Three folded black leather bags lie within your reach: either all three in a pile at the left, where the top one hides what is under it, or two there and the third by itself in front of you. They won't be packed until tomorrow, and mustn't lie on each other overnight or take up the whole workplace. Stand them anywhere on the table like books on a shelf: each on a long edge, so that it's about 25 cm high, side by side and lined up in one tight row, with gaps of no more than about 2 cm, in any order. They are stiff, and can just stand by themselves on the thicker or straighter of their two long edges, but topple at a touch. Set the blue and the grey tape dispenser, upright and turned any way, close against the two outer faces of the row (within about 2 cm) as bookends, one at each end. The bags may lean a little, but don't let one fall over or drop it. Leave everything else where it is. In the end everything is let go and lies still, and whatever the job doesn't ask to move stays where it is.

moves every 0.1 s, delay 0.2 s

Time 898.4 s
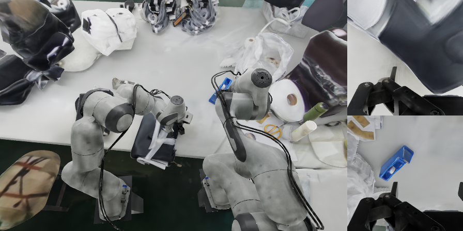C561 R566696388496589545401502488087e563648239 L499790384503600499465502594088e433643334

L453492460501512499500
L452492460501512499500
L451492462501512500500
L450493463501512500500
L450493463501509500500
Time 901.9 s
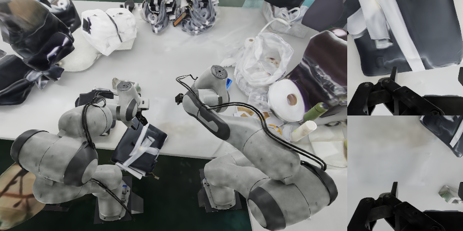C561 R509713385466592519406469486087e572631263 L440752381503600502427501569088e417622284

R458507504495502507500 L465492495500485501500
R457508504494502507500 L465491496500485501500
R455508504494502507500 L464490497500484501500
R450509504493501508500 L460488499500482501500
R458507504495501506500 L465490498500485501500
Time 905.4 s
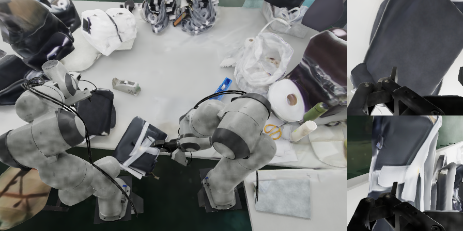C561 R465767339412547506453412503087e544624311 L355735401498600504417501444088e402623299

R504534492501502503500 L461501508499483499500
R502530499 L465501508499484499500
R500524505502502501500 L471502506499487499500
R499520507502502501500 L482502504499491500500
R499517508502502501500 L491503501499495500500
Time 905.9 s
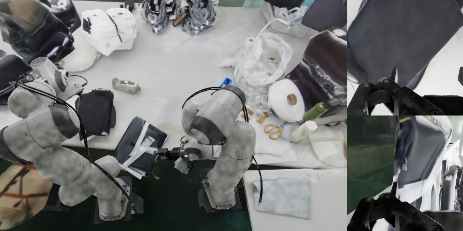C561 R466778333410543506457410504087e531630323 L341734404498600504431501428088e397624304

R500515508502502501500 L497502499
R500514508502502501500 L499502497
R501512507502502501500 L499501497
R501511507 L500501497
R501510507 L500501497
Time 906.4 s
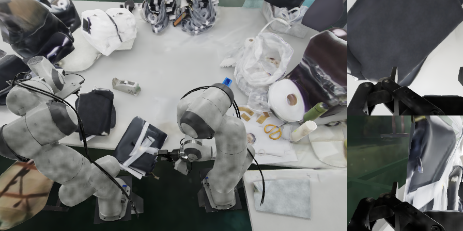C561 R466784333410543506458410504087e525635330 L339734405498600503433501425088e395625306

R501509507 L499501498
R501506507 L499501498
R501503507
R501500506
R501498506
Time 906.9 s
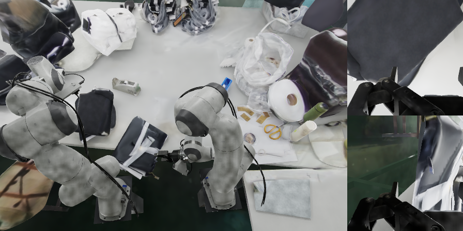C561 R466788333410543506457410504087e522639333 L338734404498600503434500425088e394625306

R501498505
R501498504
hold
hold
hold
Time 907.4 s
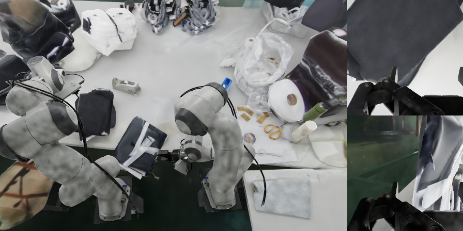C561 R466787335409542508458409503087e522639334 L339734404498600502434500425088e394625306

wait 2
R489500500500501499500 L498501499496494498500
R478499502500502499500 L496502498492487496500
R468499502499502499500 L493502500490482494500
R461500501499502498500 L489502505489480493500
R459501500498502497500 L487503507488479493500
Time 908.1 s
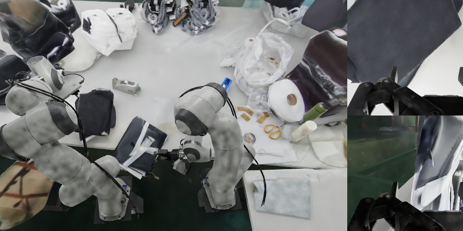C561 R463787337410541512459409503087e521639333 L339735402501600496441498419088e393626308

R458501500497502497500 L486503508488478493500
R469502498496501498500e497500496 L486503509487478493500
R480501497496500498500e500500501 L487503509488477492500
R487500499496500499460 L488503510488477492500
R491499502497500499460 L489503511488477492500
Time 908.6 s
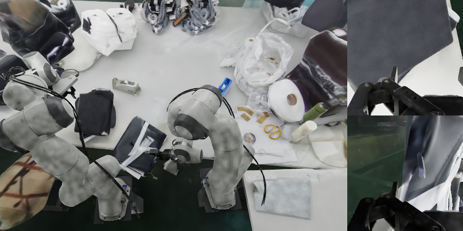C561 R452787337411542514458410503087e519639331 L336736401512598482464488407088e385631316

R492497502497500500460 L491503512489477491500
R491495501498500500460 L492502513489477491500
R492492500498500500460 L493502514490477491500
R494490499498500500460 L492503514490478491500
R496477500496500500460e522481485 L492503514490478491500
